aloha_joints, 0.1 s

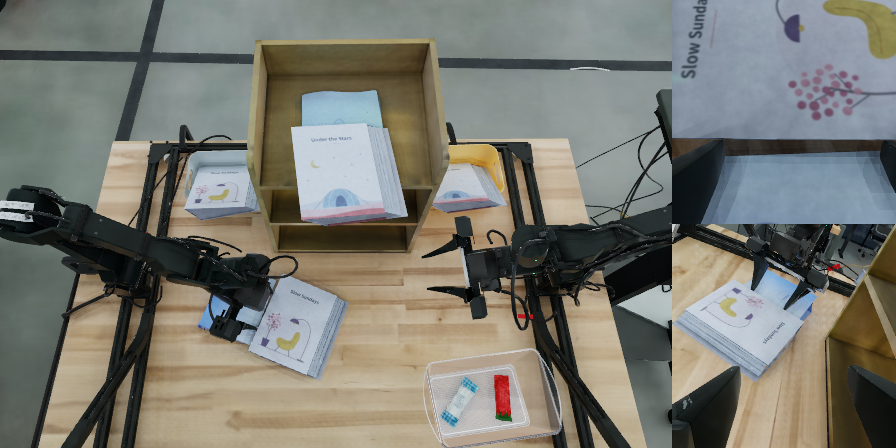R joints 9 42 20 4 7 -17, -29 -165 197, -4 95 -32, 94 14 31, 56. L joints -7 79 31 -14 7 11, -60 182 45, -18 -46 -87, -93 36 0, 80. Camera -304 10 1029, 41 1 -91, 0 -100 -1
[-0.131, 1.378, 0.538, -0.240, 0.115, 0.193, 1.00, 0.162, 0.739, 0.356, 0.063, 0.122, -0.300, 0.70]

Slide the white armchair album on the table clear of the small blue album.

[-0.143, 1.418, 0.568, -0.223, 0.104, 0.177, 1.00, 0.181, 0.837, 0.407, 0.056, 0.141, -0.349, 0.69]
